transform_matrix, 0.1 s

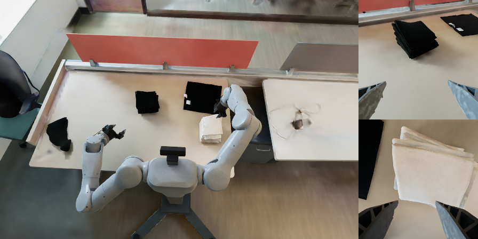R 490 -264 220, -9 26 -96, -96 -29 1, 47. L 351 405 203, 76 -30 -58, -37 -93 0, 82. Camera -196 -40 1414, 47 3 -88, 6 -100 0
right matrix: 0.275 -0.957 -0.088 0.490 -0.921 -0.289 0.260 -0.264 -0.274 0.010 -0.962 0.220; gripper: 0.047
left matrix: 0.538 -0.370 0.757 0.351 -0.212 -0.929 -0.304 0.405 0.816 0.003 -0.579 0.203; gripper: 0.082

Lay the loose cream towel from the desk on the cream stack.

right matrix: 0.275 -0.957 -0.087 0.481 -0.922 -0.289 0.259 -0.275 -0.273 0.009 -0.962 0.226; gripper: 0.052
left gripper: 0.083
